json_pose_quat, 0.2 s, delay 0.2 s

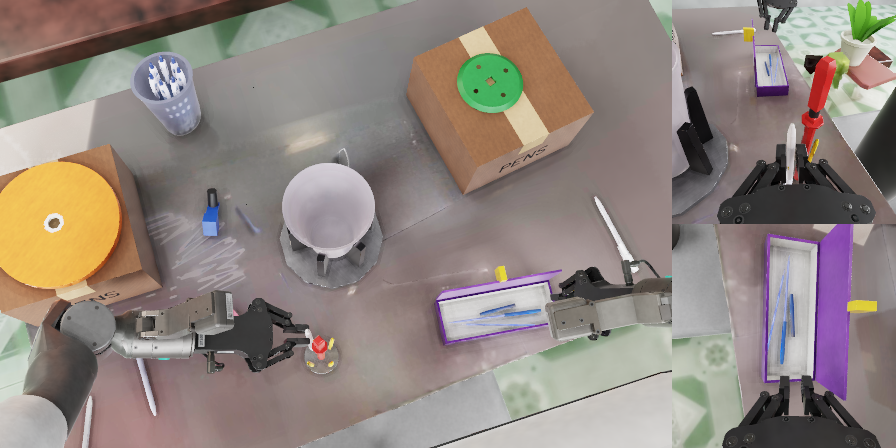R 187 -289 72, 29 37 -88, 96 -10 27, 12. L 252 51 101, -27 -91 -30, -96 27 5, 10. Camera 117 51 1045, 27 -9 -96, -32 -95 0
{"right": {"position": [0.187, -0.289, 0.072], "rotation": [0.034, -0.704, -0.669, -0.238], "gripper": 0.012}, "left": {"position": [0.252, 0.051, 0.101], "rotation": [0.484, 0.500, -0.634, 0.339], "gripper": 0.010}}

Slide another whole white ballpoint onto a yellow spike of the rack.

{"right": {"position": [0.188, -0.250, 0.108], "rotation": [0.074, -0.726, -0.628, -0.269], "gripper": 0.018}, "left": {"position": [0.255, 0.061, 0.107], "rotation": [0.485, 0.498, -0.634, 0.338], "gripper": 0.023}}
